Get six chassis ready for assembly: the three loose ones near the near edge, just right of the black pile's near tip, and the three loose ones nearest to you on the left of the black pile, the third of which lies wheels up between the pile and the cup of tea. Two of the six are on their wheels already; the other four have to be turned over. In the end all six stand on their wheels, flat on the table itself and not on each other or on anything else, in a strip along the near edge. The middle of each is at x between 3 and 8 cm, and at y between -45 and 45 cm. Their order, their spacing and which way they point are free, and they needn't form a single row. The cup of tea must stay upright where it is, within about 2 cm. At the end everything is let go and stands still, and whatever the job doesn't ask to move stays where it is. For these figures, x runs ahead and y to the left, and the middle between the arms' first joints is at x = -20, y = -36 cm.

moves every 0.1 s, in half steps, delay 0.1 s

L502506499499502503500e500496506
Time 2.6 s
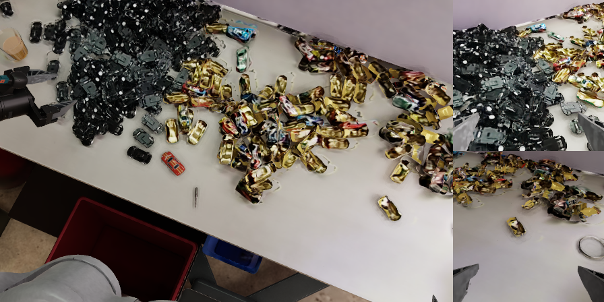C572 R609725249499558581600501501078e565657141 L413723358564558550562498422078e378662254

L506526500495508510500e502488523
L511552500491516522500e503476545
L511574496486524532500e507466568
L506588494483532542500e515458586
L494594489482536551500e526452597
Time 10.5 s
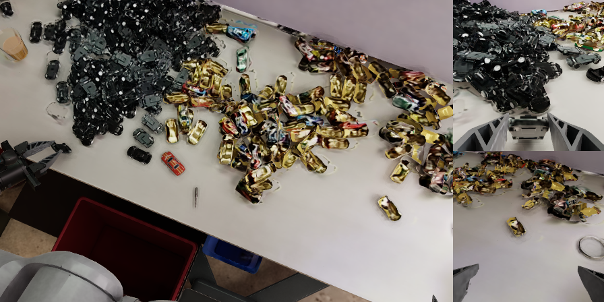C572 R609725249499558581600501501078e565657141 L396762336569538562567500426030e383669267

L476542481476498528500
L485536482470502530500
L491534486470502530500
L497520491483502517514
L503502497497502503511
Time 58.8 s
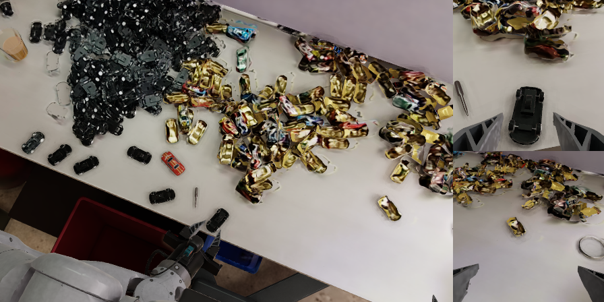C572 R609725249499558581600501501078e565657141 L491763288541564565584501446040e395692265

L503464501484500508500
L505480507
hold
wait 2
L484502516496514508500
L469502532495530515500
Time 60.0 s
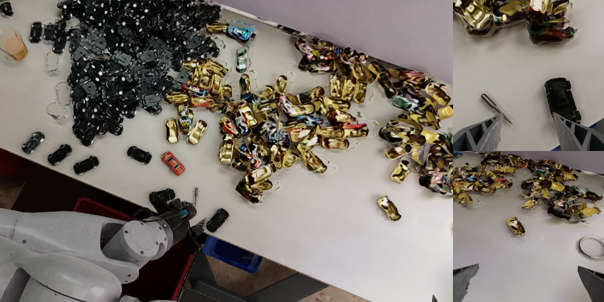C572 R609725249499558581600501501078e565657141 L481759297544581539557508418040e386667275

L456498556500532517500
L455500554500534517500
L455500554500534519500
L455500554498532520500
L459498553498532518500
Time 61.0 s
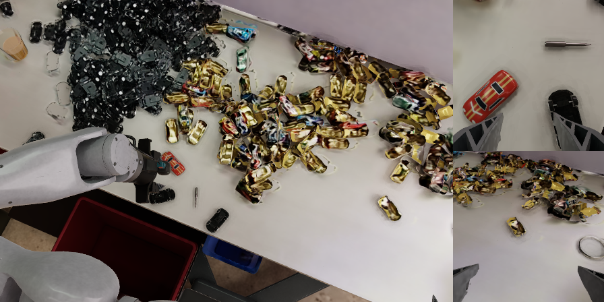C572 R609725249499558581600501501078e565657141 L459760319530595506493509401040e385658278

L467500550497532516500
L483500531498518507500
L490500525499514504500
L482502521497520510500
L486502520498514507500
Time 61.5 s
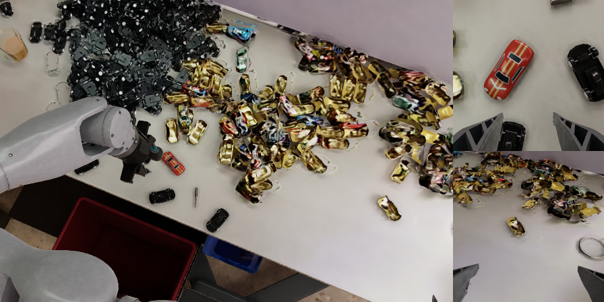C572 R609725249499558581600501501078e565657141 L453760328521598499471505404040e388662282

L494502513499508503500
L491502505499508503500
L492502507499508504500
L492504507498508505500
L494504506497508503500
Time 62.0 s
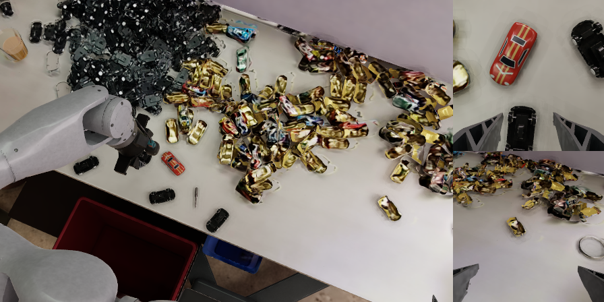C572 R609725249499558581600501501078e565657141 L451760331517598497464503407040e390664284

L492502507499508503500
L492502507499508503500
L492504507499508503500
L494504506499508504500
L492502507498508505500
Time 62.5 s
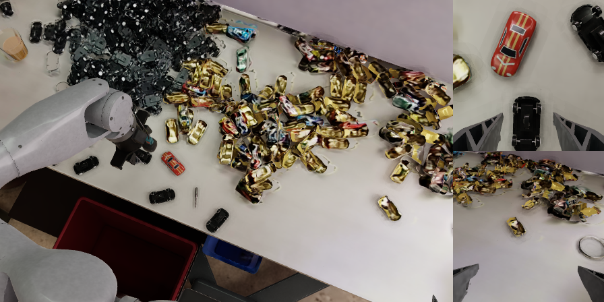C572 R609725249499558581600501501078e565657141 L448760333514599495458501409040e391665285

L494502506497508503500
L496504506
L500504500
L501502496
L499502496
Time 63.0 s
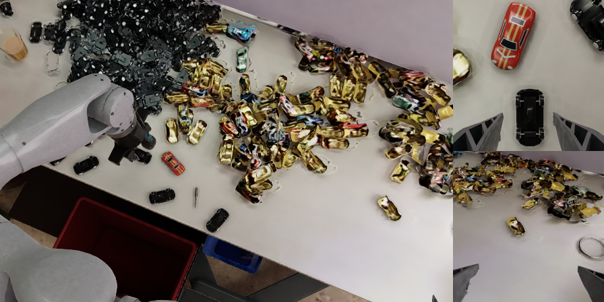C572 R609725249499558581600501501078e565657141 L447761334513599493455500411040e392667286

L499502496
L499502496
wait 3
L505522496500498500500
L513542493500494500500
L512548492
L506540494
L501530497
L501522497
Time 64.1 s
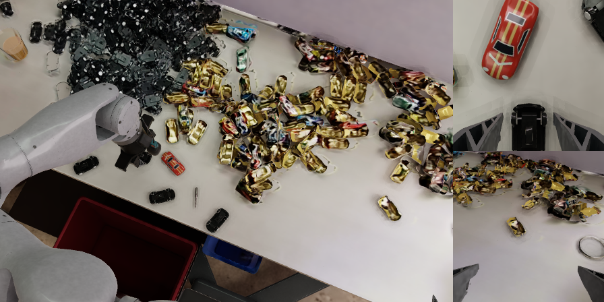C572 R609725249499558581600501501078e565657141 L449770333513599494457500410040e394670287

L502512499500500500495
L502506499500500500495
hold
hold
hold
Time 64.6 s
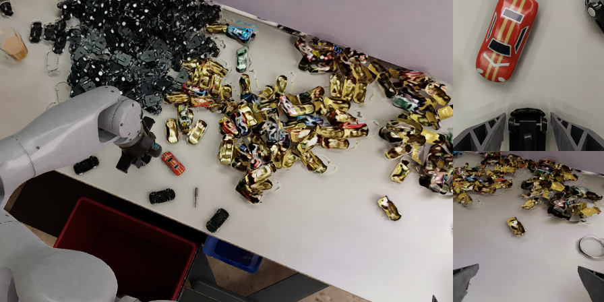C572 R609725249499558581600501501078e565657141 L449771333513599494457500410035e395671287

hold
L500500500500500500484
L500500500500500500484
L500500500500500500490
L500500500500500500491
L500500500500500500491
L500482500
L499466503
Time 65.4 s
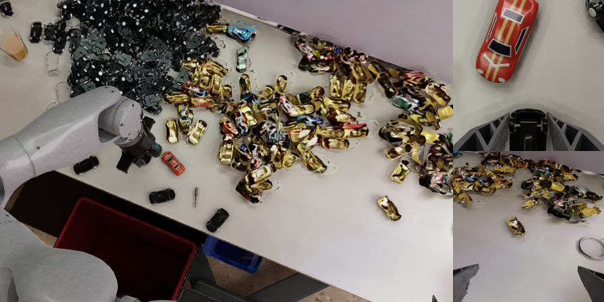C572 R609725249499558581600501501078e565657141 L449771332512599493457499410029e394670287

L500454506
L500450506
L501468504
L500486506
L501496502
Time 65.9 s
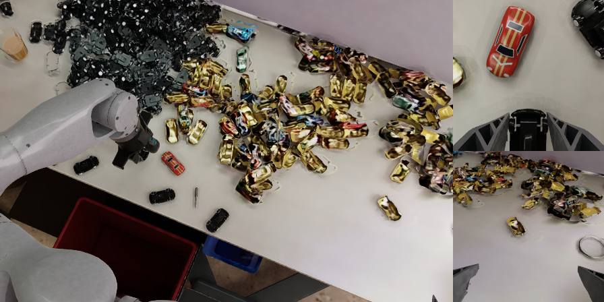C572 R609725249499558581600501501078e565657141 L449763333512599494457499410029e392667286

hold
hold
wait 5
L493498481500490500490
L485496463500480500490
L477500453500476500490
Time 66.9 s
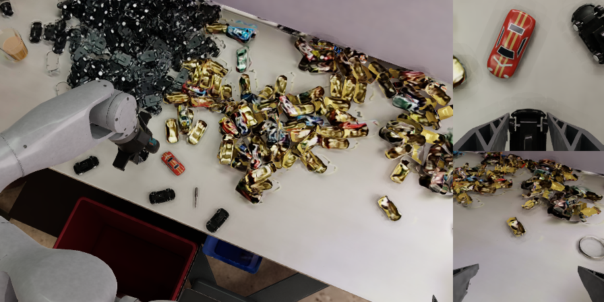C572 R609725249499558581600501501078e565657141 L448762330514599495464500407029e390664284

L477502453501476502490
L476506451499476503490
L480508450498478501490
L482524460498480501490
L485538469498480501490
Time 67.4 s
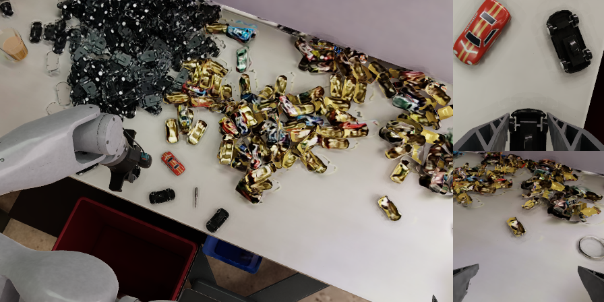C572 R609725249499558581600501501078e565657141 L444763320514599499486501401029e386658279

L491540480498488501490
L494538489
L499526496
L501518496
L499510496500500500514
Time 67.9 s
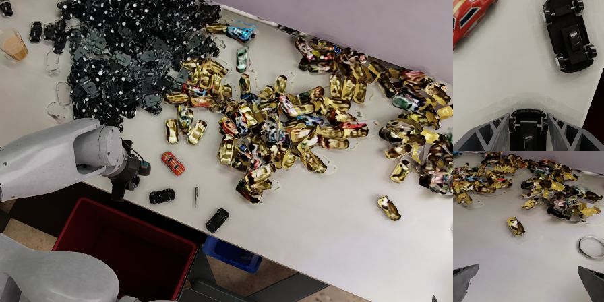C572 R609725249499558581600501501078e565657141 L443770318514599499491500400029e386660279

L499506496498502501512
L499504496498502501508
hold
hold
hold
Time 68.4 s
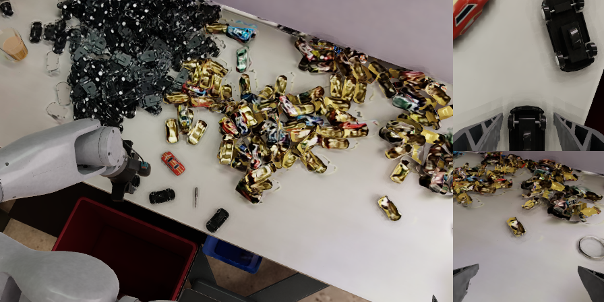C572 R609725249499558581600501501078e565657141 L443771317514599498490500400040e386659279

L501476497
L500450500
L499436504
L500436506
L499436504
L499436504
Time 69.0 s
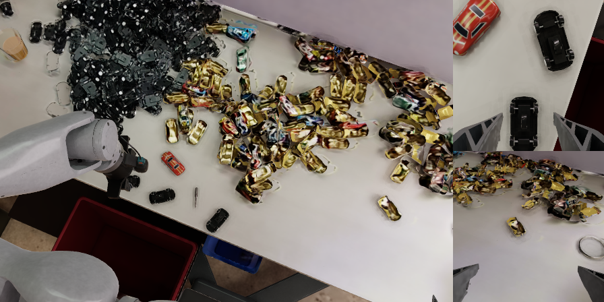C572 R609725249499558581600501501078e565657141 L443757317514599497490499400040e384653277

L499460504
L499486504
hold
hold
hold
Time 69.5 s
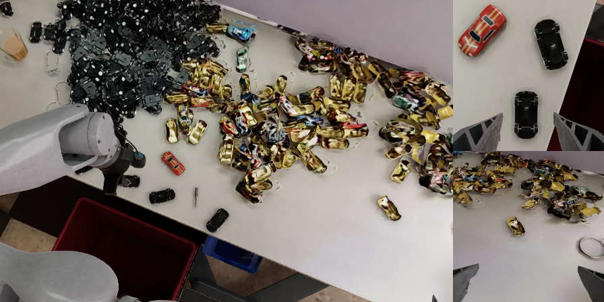C572 R609725249499558581600501501078e565657141 L443753317514599498490500400040e383650275

hold
hold
hold
hold
hold
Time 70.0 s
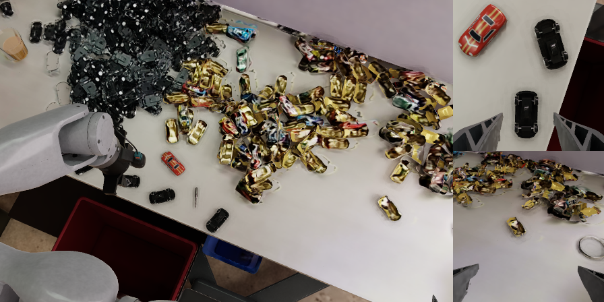C572 R609725249499558581600501501078e565657141 L443752317514599498490500400040e383650275

hold
hold
hold
hold
hold
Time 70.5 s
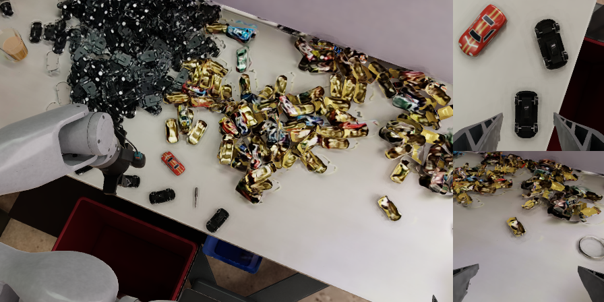C572 R609725249499558581600501501078e565657141 L443752317514599498490500400040e383650275

done
